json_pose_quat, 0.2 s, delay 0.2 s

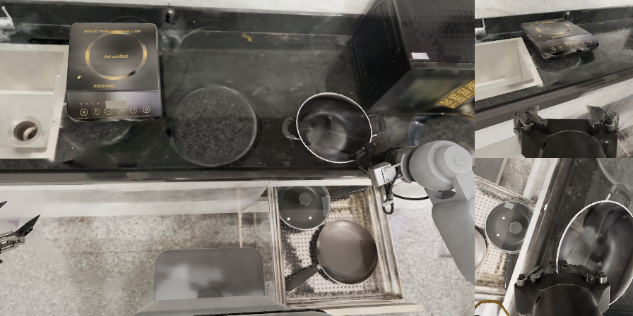R 419 -397 68, 37 12 -92, 86 33 39, 5. L 290 443 92, 73 -32 -61, -38 -93 3, 88. Camera 152 2 846, 33 -10 -94, -4 -100 9
{"right": {"position": [0.419, -0.397, 0.068], "rotation": [0.118, 0.556, 0.807, 0.158], "gripper": 0.005}, "left": {"position": [0.290, 0.443, 0.092], "rotation": [0.100, 0.881, -0.166, 0.432], "gripper": 0.088}}

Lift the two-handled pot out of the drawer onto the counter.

{"right": {"position": [0.427, -0.392, 0.068], "rotation": [0.118, 0.554, 0.809, 0.158], "gripper": 0.000}}
